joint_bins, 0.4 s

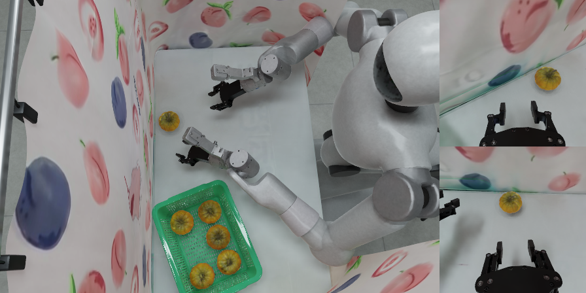R joints 2 41 -25 -129 76 45 -58, 432 -184 163, 74 6 -67, 9 -100 0, 43. L joints -27 16 46 -94 -45 42 25, 540 -22 136, 74 -38 -55, -45 -89 1, 44. Camera 438 336 1294, -1 -30 -95, -100 5 0

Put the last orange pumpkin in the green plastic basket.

128 128 127 128 128 128 128 158 96 90 148 191 146 113 94 161
